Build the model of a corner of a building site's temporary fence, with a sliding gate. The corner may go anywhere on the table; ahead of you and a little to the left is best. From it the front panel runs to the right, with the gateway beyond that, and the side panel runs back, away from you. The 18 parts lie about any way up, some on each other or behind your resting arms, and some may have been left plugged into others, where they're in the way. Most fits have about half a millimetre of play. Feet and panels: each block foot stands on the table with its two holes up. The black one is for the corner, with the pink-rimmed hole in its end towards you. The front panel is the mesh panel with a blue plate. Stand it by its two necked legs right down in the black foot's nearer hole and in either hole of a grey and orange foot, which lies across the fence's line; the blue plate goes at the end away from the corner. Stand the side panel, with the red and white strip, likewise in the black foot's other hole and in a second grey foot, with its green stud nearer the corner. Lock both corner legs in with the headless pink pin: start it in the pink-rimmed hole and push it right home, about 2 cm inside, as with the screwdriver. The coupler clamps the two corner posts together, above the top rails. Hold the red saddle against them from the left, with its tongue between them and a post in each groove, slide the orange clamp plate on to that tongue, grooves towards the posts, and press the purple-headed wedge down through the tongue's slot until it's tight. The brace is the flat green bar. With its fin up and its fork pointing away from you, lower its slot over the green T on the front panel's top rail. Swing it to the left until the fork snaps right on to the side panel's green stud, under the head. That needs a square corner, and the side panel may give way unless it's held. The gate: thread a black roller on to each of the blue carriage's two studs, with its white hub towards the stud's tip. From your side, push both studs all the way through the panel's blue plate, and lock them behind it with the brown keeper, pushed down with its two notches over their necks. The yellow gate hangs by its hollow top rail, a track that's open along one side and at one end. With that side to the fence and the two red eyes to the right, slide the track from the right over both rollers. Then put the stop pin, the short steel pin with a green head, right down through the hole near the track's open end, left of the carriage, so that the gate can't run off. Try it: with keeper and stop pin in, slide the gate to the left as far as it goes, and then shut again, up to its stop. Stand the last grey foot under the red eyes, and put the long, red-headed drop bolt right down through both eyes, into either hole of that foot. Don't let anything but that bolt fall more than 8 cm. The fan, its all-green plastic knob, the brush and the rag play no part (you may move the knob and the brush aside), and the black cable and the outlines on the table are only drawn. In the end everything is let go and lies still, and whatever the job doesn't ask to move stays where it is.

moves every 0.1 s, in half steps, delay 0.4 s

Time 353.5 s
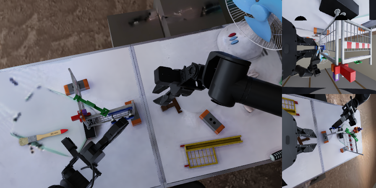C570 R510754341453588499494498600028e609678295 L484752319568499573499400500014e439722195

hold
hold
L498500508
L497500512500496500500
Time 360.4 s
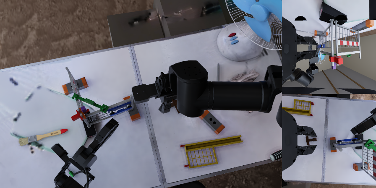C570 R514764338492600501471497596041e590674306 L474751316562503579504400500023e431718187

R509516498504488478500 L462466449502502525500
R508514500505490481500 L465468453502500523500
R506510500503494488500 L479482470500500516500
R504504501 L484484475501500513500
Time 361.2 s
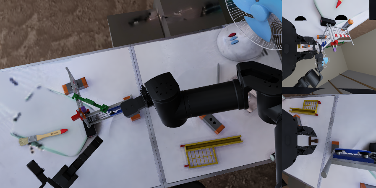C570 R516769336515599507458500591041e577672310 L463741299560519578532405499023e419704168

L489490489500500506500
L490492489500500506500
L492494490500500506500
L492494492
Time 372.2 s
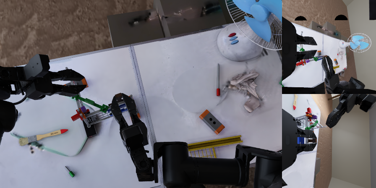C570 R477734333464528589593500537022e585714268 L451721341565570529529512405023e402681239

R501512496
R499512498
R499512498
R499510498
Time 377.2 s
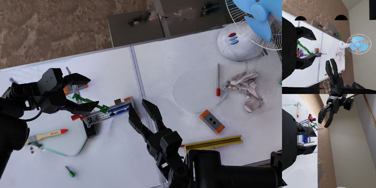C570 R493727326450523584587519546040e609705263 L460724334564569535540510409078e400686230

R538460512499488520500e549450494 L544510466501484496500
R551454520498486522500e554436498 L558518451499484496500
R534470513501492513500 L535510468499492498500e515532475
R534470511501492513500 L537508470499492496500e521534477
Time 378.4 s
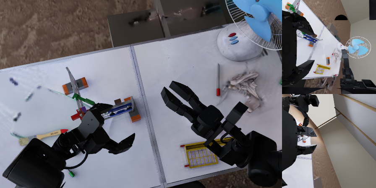C570 R516709334427504568561548563040e634674267 L486732315558564551563505422108e407702212

R549456517501486521500 L560542477499514496500
R548456515499486520500 L558544478499516496500
R549456517499486520500 L560544477502516494500
R545454516501486521500 L559546480501516496500e526518505
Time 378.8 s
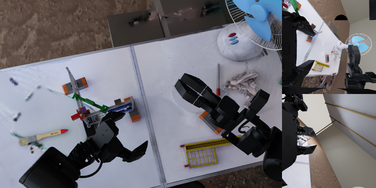C570 R526701337420494560546558567040e636662270 L497738309560562550562503422108e411707210

R524470511501492511500 L535530484499510498500
R505486503 L535528486499510498500
R497492497 L545536485501514496500
R497492497 L559544479499516496500
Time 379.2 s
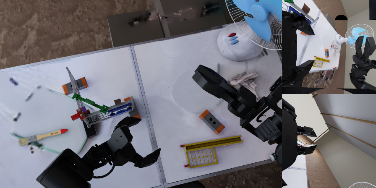C570 R536693341417482552530566569040e637650273 L509746305568559544553502415108e414709210

R497492497 L534528488499510498500
R495492497 L534526490501510498500
R495492497 L544534489503514497500
R497492497 L559544479501516496500
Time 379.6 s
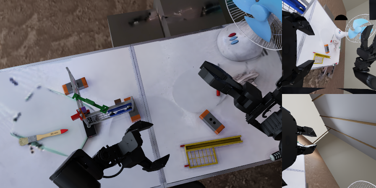C570 R539692342416480551527566570040e637646274 L519752302573557537545501411108e418712212

R497492497 L534530490500510500500
R495492497 L534528490501510498500
R495492497 L544534489501514496500
R497492497 L553542481499516496500
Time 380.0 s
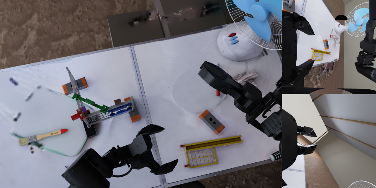C570 R539692342416481551527566570040e637646274 L528758299578555531537500407108e423714214

R497492497 L532528490500508500500
R496492499 L524524494500506500500
R496492499 L526522495501508498500
R497492497 L525522492501508498500
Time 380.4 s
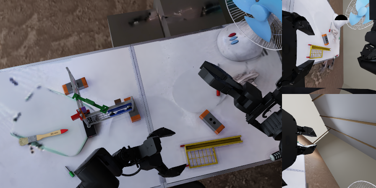C570 R539692342416481551527566570040e637646274 L537765296582552524528500404108e428716218

R497494497 L518518494502506501500
R497494497 L516514496500504500500
R495494497 L513510497500504500500
R497494497 L509508498
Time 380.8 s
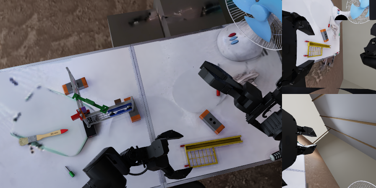C570 R539692342416481551527566570040e637646274 L543769294584551519522499403108e433717220

R496494499 L508508500502504501500
R496494499 L508506500
R496494499 L508506500500502500500
R496492499 L506506500
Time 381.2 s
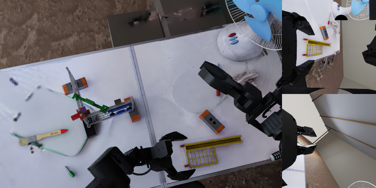C570 R539692342416480551527566570040e637646274 L546772293584551517520499402108e436718222

R496492499 L504506499501502498500
R498494499
R499494498
R497494497
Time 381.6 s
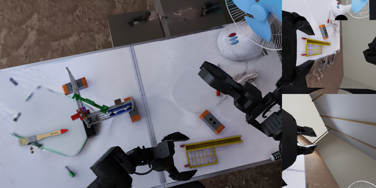C570 R538692342416480551527566570040e637646274 L548773292585551515518500402108e437718223

R496494499
R498494499
R498494499
R497494497
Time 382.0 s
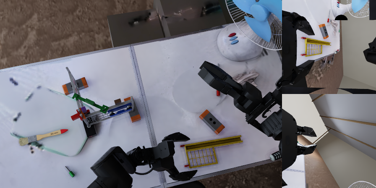C570 R538691342416480551527566570040e637646274 L548774292585550515517500401108e438718223

R497494497
R497494497
R498494499
R498496499
R498496499
R498496499
R498496499
R498496499 L514506504
R498496499 L526512505
L528514505
L514512504
L509510504
L511508505
L514506504
L510506503
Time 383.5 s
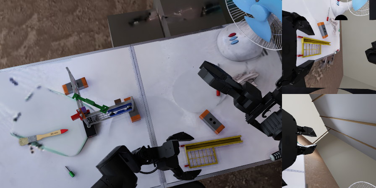C570 R538691342416480550527566570040e637646274 L553776293586550514517500401108e442719225

L508506502e501496513
L508506502e500494515
L508508502
L508506502
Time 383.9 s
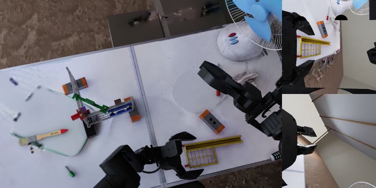C570 R538691341416480550526566570040e637646274 L555777293585550514517500401108e444719226

L503502503500498500460
L499500502500498500460
L500500500500500500460
L498502499499500502460
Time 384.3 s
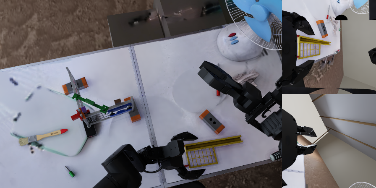C570 R538691341416480550526566571040e637646274 L557778293585550514517500401108e445718228

L498502499499500502460
L498502499500500500460
L498502499500500500460
hold
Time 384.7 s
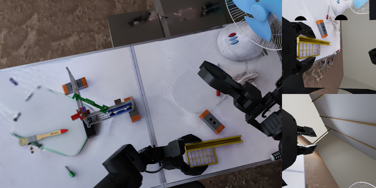C570 R538691341416480550526566571040e637646274 L557778294585550515517500401087e445718228

hold
hold
hold
L498476499
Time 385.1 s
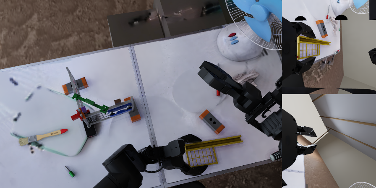C570 R538691341416480550526566571040e637646274 L557778294585550515517500401087e445718228

L498450499
L485430509497496489490
L471426515495492480490
L459438516493490480490
L461436514494492478490
L460436516494492476490
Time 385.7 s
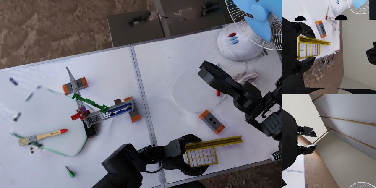C570 R538691341416480550526566571040e637646274 L556773293586550514517499401087e442718227

L458436518492490475490
L473460509496494484490
L473460509496494484490
L466446510493492480490
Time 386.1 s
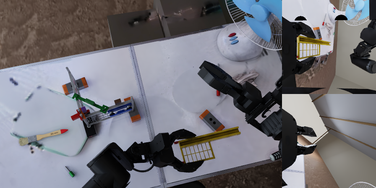C570 R538691341416480550526566571040e637646274 L549760296591537517522490403087e436717223

L456438517492490477490
L472458511496494484490
L472458511496494484490
L466446512493492480490
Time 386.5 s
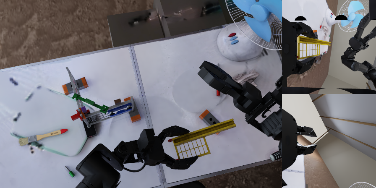C570 R538691341416480550526566571040e637646274 L543750298595526520525482405087e432717219

L454438517494490478490
L471458509495494486490
R497458512499498510500 L463446513495492480490e499504473
R493416525499494518500 L447418519490488468490e499504465
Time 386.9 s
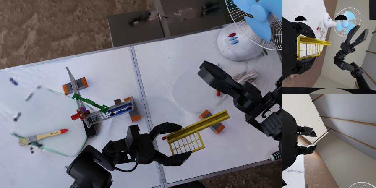C570 R538691341416480550526566571040e637646274 L536741300596515523526474407087e429717215

R490390530501494521500 L431406525487484463490
R488390530501494521500 L430406521488486466490
R481418516502494517500 L442422518489488470490
R480446507503496513500 L450434516492490475490
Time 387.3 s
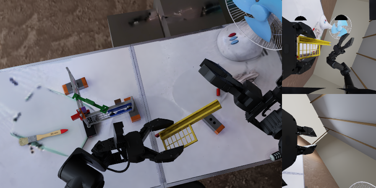C570 R538686343417476550522568570040e636644274 L528729303596501528527465410087e427717211

R479464503501498513500 L455442513492490477490
R485478500500498506500 L471462509495494486490
R476494488498498506500e499526504 L473462509495494486490
R464508478498498508500 L463448513492492481490e510506480
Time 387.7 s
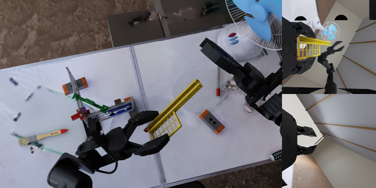C570 R535668347419465546510570571040e636638275 L516712307591482537524452416087e425716205

R455516474497498510500 L455440515491490479490e512506476
R475512485498500506500 L469458508496494484490
R474518483498500506500 L471460509496494484490
R458526472498498506500 L464448511493492480490
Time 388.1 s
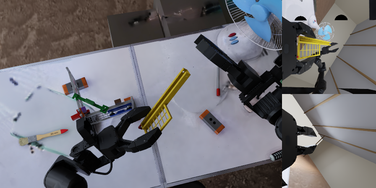C570 R530664346420460545505570571040e636642275 L509702309586473542522445420087e425716202

R451534466496498509500 L455438513492490477490
R470526480496500507500 L471460507495494486490
R470524480498500506500e483574479 L473460507495494486490
R458528472500500506500 L463448513493492480490
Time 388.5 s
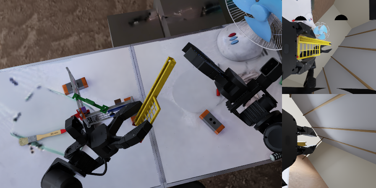C570 R523666341421456544501570572040e636656273 L502693311580464548518438424087e426717199

R456534472496500507500 L460442512493492480490
R468528481495498505500 L471462507495494486490
R474518483499498504500 L487482503500498494490
R474518483499500504500 L496496501
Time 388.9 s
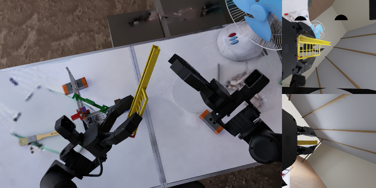C570 R514670335423452543497570572040e633673270 L495684313572457554514432428087e427717197

R473522485 L498498501
R478518488497500503500
R484514490
R486514490
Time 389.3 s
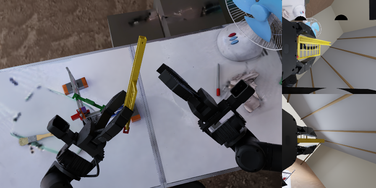C570 R508674331425450542493570571040e628685266 L491677314567453557510429430087e427718196

R489512493500498500500
R491512496
R491510496
R489510495498500501500
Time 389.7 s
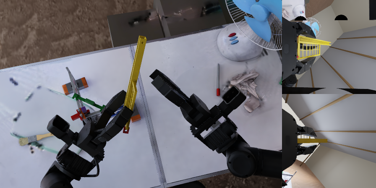C570 R504676328426448543492570570040e624691264 L491677314567453557510429430087e428718196

R491512496e489518487
R493510496
R500510500
R502508501
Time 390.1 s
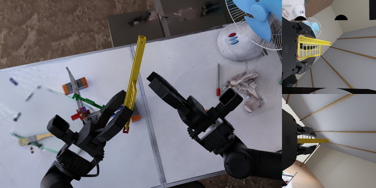C570 R502677327426447542491570571040e623693264 L491677314567453557510429430087e428718196

R501508502
R499506502
R499506502
R500506500
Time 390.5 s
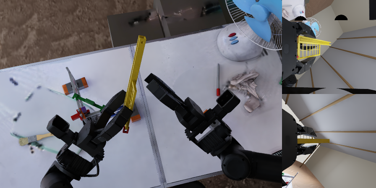C570 R501677326426447542490570570040e622695262 L491677315567453557510429430087e428718196

R500506500
R500506500
R500506500
R500506500
R499506502
R499504502
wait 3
R483488508
R465476516
R465470514
R473476509
R479482509
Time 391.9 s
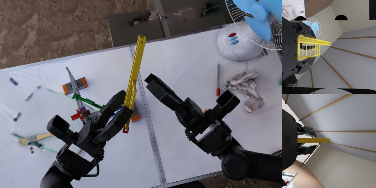C570 R500678326426448543491571570040e621695263 L491677315567453557510430430087e428718196

R481484508
R490490506502498501460
R496496501502498501460
R500498500502500501469
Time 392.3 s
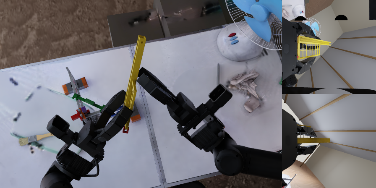C570 R494674329426448543491571570040e617698265 L491677315567453557510430430087e428718196

R500498500502500501474
R500498500500500500474
R500498500500500500474
hold
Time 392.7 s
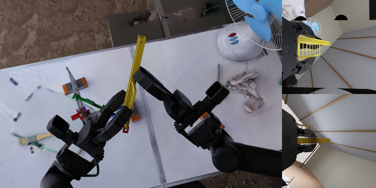C570 R493673330426448542490571570026e616699266 L491677315567453557510429430087e428718196

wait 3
L500500500500500500514
L500500500500500500512
L500500500500500500510
L500500500500500500505
hold
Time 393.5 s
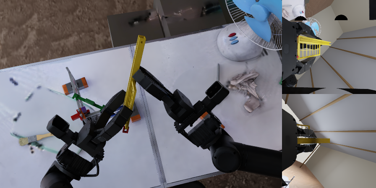C570 R493673330426447542490570570026e616699266 L491677315567452557510429430087e428718196

hold
hold
hold
L489508489
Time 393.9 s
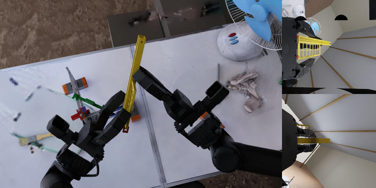C570 R493673330426448542490571570026e616699266 L491677315567452557510429430097e427717196

L478516482
L476520481
L487512488
L488510491
L489510489
L488512491
L490510491
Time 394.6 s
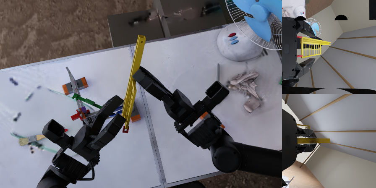C570 R493672330426447542490571570026e616699266 L487679312567452557510430430097e426716193

L489508493
L491508494
L491508494
L492508492
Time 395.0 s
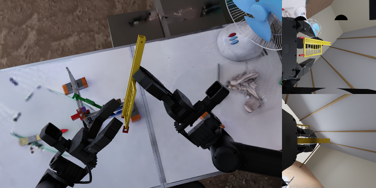C570 R493672330426447542490570570026e616699266 L485681310567452557510430429097e425716191

L495506495
L499504498
hold
hold
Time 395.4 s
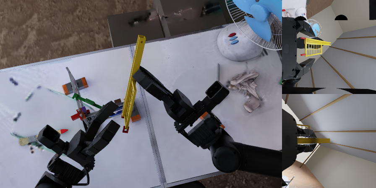C570 R493672330426447542490570570026e616699266 L484682309567452557510430429097e424715189

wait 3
R508514500513506489490 L491516494500504516500
R518528501524510479490 L483532487500508531500
R523542506528514474490 L478530488501508533500
R524544504528514474490 L484526490501506527500
R524542504528514474490 L486526490502506525500
